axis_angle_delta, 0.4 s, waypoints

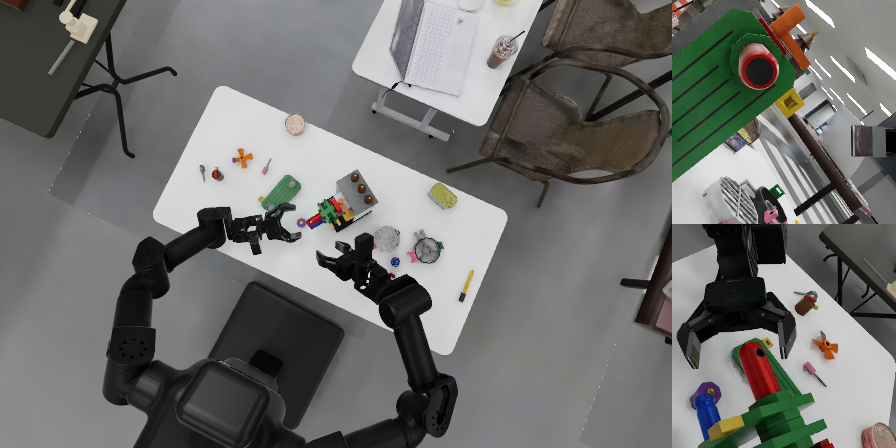R 441 -36 239, 13 80 -58, 69 -49 -53, 70. L 490 87 127, 58 -82 2, -64 -46 -62, 102. Camera 423 -72 1383, 9 4 -100, 45 -89 0

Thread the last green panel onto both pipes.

right position: 0.0 0.0 -0.1; gripper: 7.0
left position: -0.3 2.8 -1.2; rotation: 0.86 -0.36 -0.37 25.9; gripper: 10.1
